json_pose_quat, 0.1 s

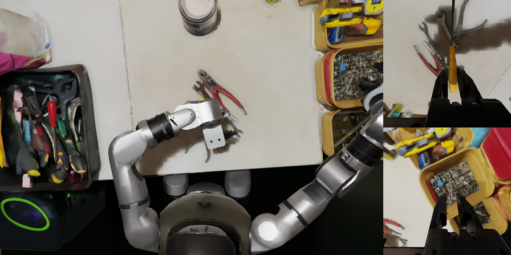R 342 -404 172, 48 -18 -86, -35 -94 0, 17. L 251 -6 113, -10 -1 -100, -27 96 2, 15. Camera 292 -7 874, -9 6 -99, 0 -100 -6
{"right": {"position": [0.342, -0.404, 0.172], "rotation": [0.048, 0.948, -0.174, 0.263], "gripper": 0.017}, "left": {"position": [0.251, -0.006, 0.113], "rotation": [0.048, 0.135, -0.990, -0.001], "gripper": 0.015}}

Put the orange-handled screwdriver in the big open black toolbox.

{"right": {"position": [0.342, -0.404, 0.173], "gripper": 0.018}, "left": {"position": [0.252, -0.007, 0.115], "rotation": [0.046, 0.139, -0.989, 0.001], "gripper": 0.000}}
